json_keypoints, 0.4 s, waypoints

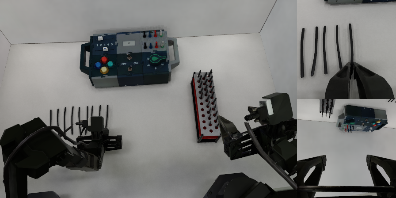R 168 -247 386, 79 22 -57, -23 97 6, 71. L 292 113 27, 73 -9 -67, -12 -99 0, 3. Camera -31 -39 931, 43 -2 -90, -9 -100 -2
{"right": {"points": [72.9, -273.9, 454.0, 178.2, -291.4, 382.7, 157.2, -202.8, 388.3]}, "left": {"points": [204.3, 122.8, 108.0, 291.0, 101.1, 27.1, 293.6, 124.0, 27.1]}}

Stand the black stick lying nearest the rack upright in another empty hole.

{"right": {"points": [72.7, -274.0, 454.0, 178.1, -291.4, 382.8, 157.0, -202.8, 388.3]}, "left": {"points": [208.0, 105.4, 168.0, 284.6, 67.6, 83.1, 284.1, 86.5, 76.6]}}
